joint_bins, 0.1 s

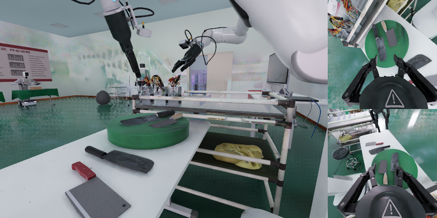R joints 76 -34 -38 80 -65 -77 19, 361 -76 358, 12 81 -58, 98 -18 -5, 62. L joints -104 35 60 -69 74 86 25, 407 205 339, 12 -53 -84, -79 46 -40, 58. Camera -98 709 306, 57 -80 -19, -82 -58 -2

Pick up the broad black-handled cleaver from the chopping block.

131 125 124 128 121 128 133 156 128 130 132 124 137 126 132 149
